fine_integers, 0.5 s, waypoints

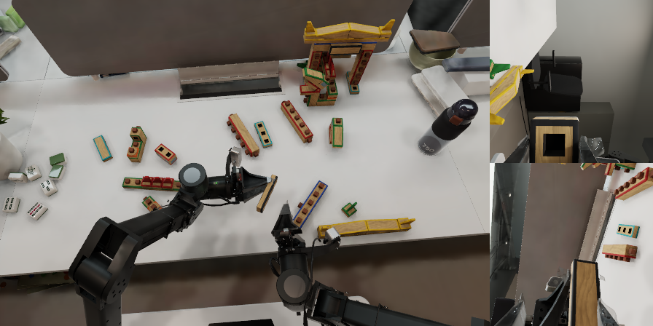R 260 -127 206, 100 -3 -8, -9 -22 -97, 49. L 351 -92 171, 1 -100 0, 0 0 100, 31. Camera 39 -28 903, 46 -1 -89, -7 -100 -2
26049,-12739,20583,-14303,11777,-13507,4877,35077,-9174,17132,15750,148,85,3085

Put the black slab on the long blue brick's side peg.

27324,-9103,20693,-12067,12033,-12045,4906,35045,-9149,17229,15696,55,137,1976
